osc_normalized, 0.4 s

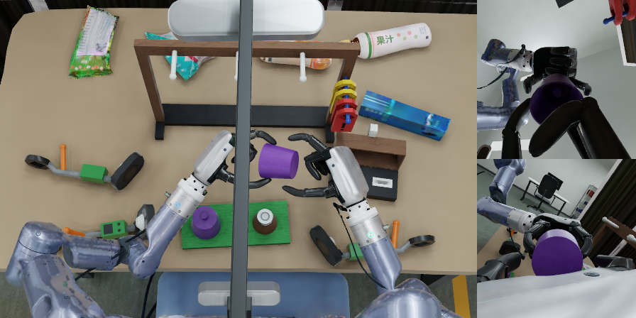R 330 -92 264, 14 99 -8, 86 -8 50, 84, tips -15 73 148, -24 142 153, -27 73 96, -43 81 86, -57 79 69. L 339 -49 256, -26 -92 30, 89 -11 44, 62, tips 25 77 135, 44 127 148, 37 72 86, 53 78 76, 67 77 62. Camera -72 0 1278, 38 0 -93, 1 -100 0

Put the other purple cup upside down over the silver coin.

[0.002, -0.004, -0.001, 0.007, 0.003, -0.003, 0.26, 0.011, 0.067, -0.050, -0.005, -0.101, -0.001, 0.000, 0.000, 0.000, 0.000, 0.000, 0.000, 0.000, 0.000, 0.000, 0.000, 0.000, 0.000, 0.000, 0.000, 0.000, 0.08, 0.000, 0.000, 0.000, 0.000, 0.000, 0.000, 0.000, 0.000, 0.000, 0.000, 0.000, 0.000, 0.000, 0.000, 0.000]
